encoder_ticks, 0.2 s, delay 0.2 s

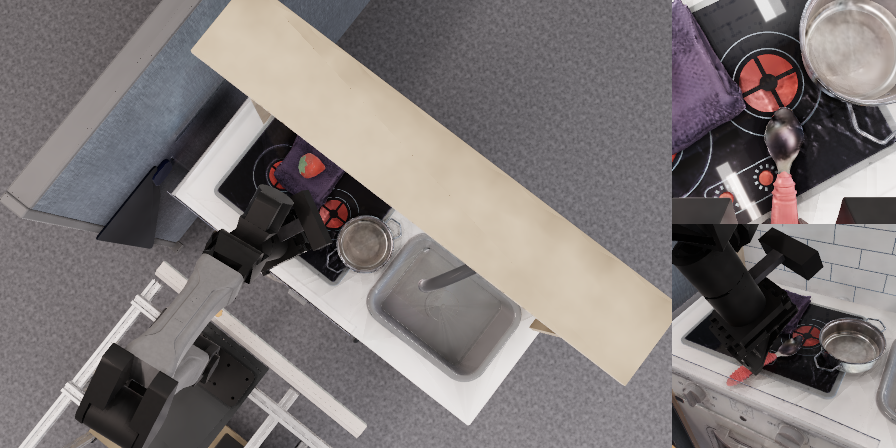R joints 7 77 37 -32 13 32, 231 10 20, 33 -20 -92, -47 -88 2, 18. Camera 255 -117 1251, 6 5 -100, 61 -80 -1
2124,2928,2474,1687,2201,2416,18

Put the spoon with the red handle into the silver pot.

2084,2850,2579,1608,2222,2364,4
